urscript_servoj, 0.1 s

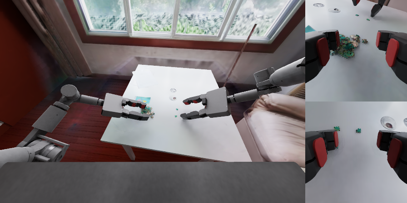R joints 17 74 76 67 -112 -59 36, 620 -245 36, 32 63 -71, 94 -30 15, 106. L joints -118 -79 111 -79 -77 73 57, 599 51 45, 11 -89 -45, -98 -18 11, 106. Torso joints 474. Base. Camera 139 -1 665, 67 0 -75, 0 -100 0
servoj([0.3008, 1.2845, 1.3326, 1.1690, -1.9537, -1.0342, 0.6326]) # right
rq_move(0) # right
servoj([-2.0643, -1.3810, 1.9401, -1.3710, -1.3364, 1.2745, 0.9938]) # left
rq_move(0) # left
set_torso([0.474])
set_base([0.000, 0.000, 0.0000])

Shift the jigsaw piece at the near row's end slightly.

servoj([0.3230, 1.2831, 1.3226, 1.1772, -1.9675, -1.0357, 0.6326]) # right
servoj([-2.0733, -1.3798, 1.9512, -1.3700, -1.3261, 1.2817, 0.9480]) # left
set_base([0.000, 0.000, -0.0006])
